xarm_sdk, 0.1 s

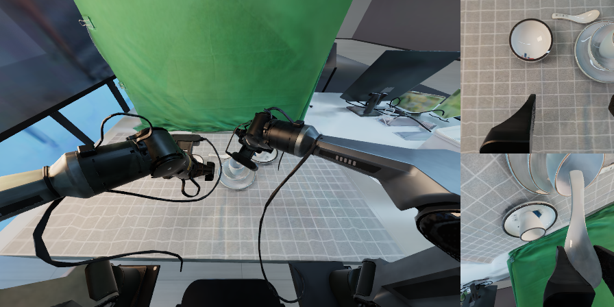R 395 -61 189, 65 -6 -76, 41 87 27, 38. L 262 136 174, 43 0 -90, -3 -100 -2, 92. Camera 23 23 527, 68 -1 -73, 1 -100 2
right.set_servo_cartesian([394.7, -60.8, 188.9, 160.1, 36.1, 143.0])
right.set_gripper_position(328)
left.set_servo_cartesian([262.5, 136.4, 174.4, -179.0, -25.4, -2.2])
left.set_gripper_position(792)

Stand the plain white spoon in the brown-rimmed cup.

right.set_servo_cartesian([394.9, -53.8, 166.3, 157.2, 35.9, 141.6])
right.set_gripper_position(190)
left.set_servo_cartesian([262.5, 136.4, 174.5, -179.0, -25.3, -2.1])
left.set_gripper_position(796)
